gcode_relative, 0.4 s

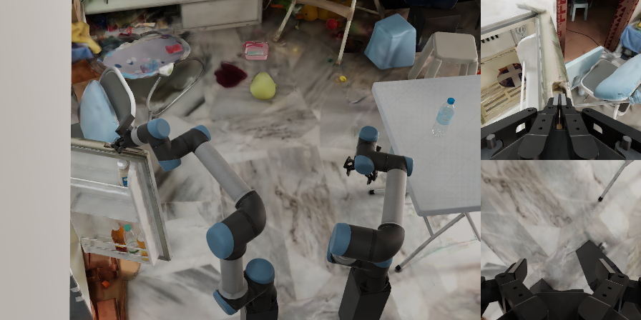R 325 -247 762, 0 -1 -100, -66 -75 0, 85. L 450 753 1040, 41 65 -64, 85 -53 1, 1. Camera -1178 539 2800, 64 -11 -76, -17 -98 0

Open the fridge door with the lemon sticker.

T2 G91 G1 X21.9 Y-7.2 Z0.1 A-0.1 B0.2 C-1.7 S0.0
